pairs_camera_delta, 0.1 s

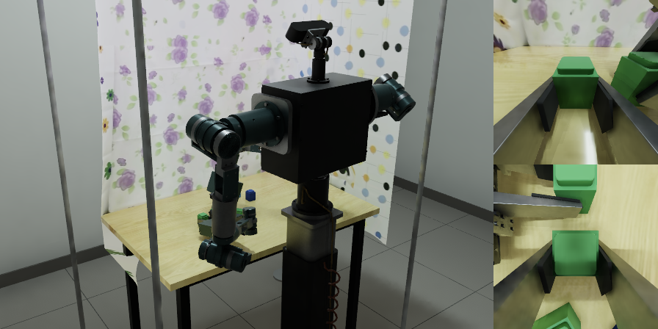R -122 196 2047, -30 95 9, -64 -27 72, 31. L -165 219 2003, -63 -5 77, 76 -22 61, 31. Camera 911, 0 -94 -34

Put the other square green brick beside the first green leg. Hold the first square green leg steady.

R: position x=+1 y=+0 z=+1 rotation rx=+0.3 ry=-0.3 rz=+0.1 grip=-31 | L: position x=+2 y=+4 z=+0 rotation rx=-0.2 ry=+0.2 rz=+0.1 grip=-31
